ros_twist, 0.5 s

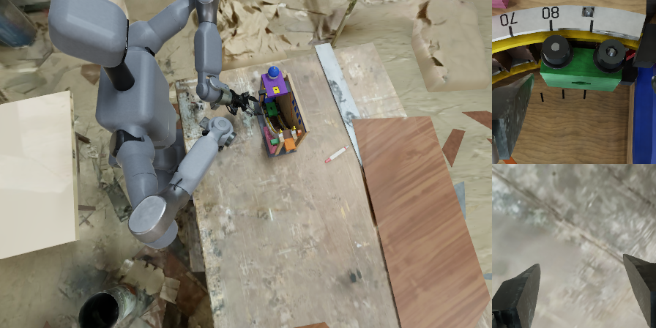R 314 -128 109, 0 23 -97, 64 75 17, 60. L 498 53 98, 77 2 -64, -12 99 -11, 79. Camera 379 -507 1088, 3 26 -96, 100 -8 1

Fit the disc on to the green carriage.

right_twist: {linear: {x: -0.045, y: 0.095, z: -0.006}, angular: {x: -0.03, y: 0.23, z: -0.36}}
right_gripper: {position: 0.060}
left_twist: {linear: {x: -0.042, y: 0.122, z: 0.002}, angular: {x: -0.39, y: 0.07, z: -0.10}}
left_gripper: {position: 0.079}
